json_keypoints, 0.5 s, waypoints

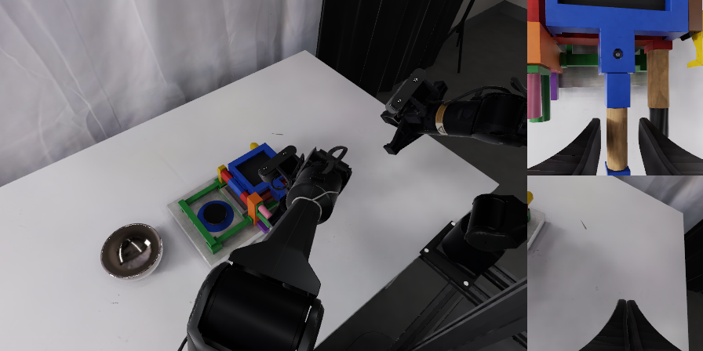R 256 -282 225, 78 -11 -62, 16 -92 37, 0. L 257 -54 109, 32 -16 -93, 0 -99 17, 30. Camera 0 227 697, 49 -37 -79, -60 -80 0
{"right": {"points": [162.0, -268.4, 299.1, 254.0, -272.7, 221.5, 257.2, -291.1, 228.8]}, "left": {"points": [218.2, -35.3, 221.2, 256.8, -78.8, 113.4, 256.9, -29.9, 105.1]}}

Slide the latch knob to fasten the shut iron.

{"right": {"points": [171.8, -224.5, 261.9, 255.5, -176.7, 186.8, 259.8, -221.5, 177.2]}, "left": {"points": [224.6, 141.7, 303.6, 281.6, 86.2, 210.4, 291.5, 134.1, 201.2]}}
